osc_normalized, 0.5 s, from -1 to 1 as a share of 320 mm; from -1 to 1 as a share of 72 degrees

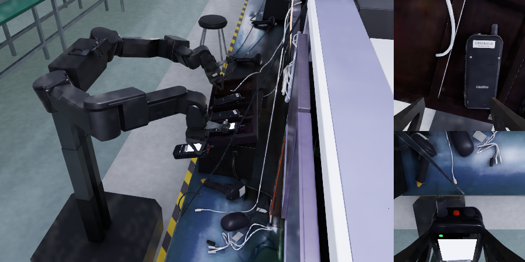R 631 -236 357, 9 0 -100, -2 -100 0, 54. L 625 280 309, 44 9 -89, 33 -94 7, 71. Base. Camera 800 -1159 1143, -15 78 -61, 98 19 0

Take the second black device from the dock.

[0.000, 0.000, 0.000, 0.000, 0.000, 0.000, 0.75, 0.000, 0.000, 0.000, 0.000, 0.000, 0.000, -0.46, 0.000, -0.076, 0.000]
